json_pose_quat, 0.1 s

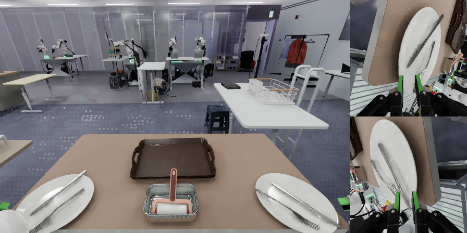R 259 -569 62, 27 74 -61, -21 -58 -79, 24. L 228 585 63, 35 -70 -62, 28 -55 79, 24. Camera -113 -2 573, 90 2 -44, 2 -100 -1
{"right": {"position": [0.259, -0.569, 0.062], "rotation": [0.433, -0.885, 0.153, -0.075], "gripper": 0.024}, "left": {"position": [0.228, 0.585, 0.063], "rotation": [0.425, 0.875, 0.207, 0.100], "gripper": 0.024}}

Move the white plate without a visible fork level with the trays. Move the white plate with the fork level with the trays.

{"right": {"position": [0.266, -0.559, 0.039], "rotation": [0.431, -0.886, 0.153, -0.076]}, "left": {"position": [0.237, 0.574, 0.039], "rotation": [0.424, 0.876, 0.207, 0.098]}}
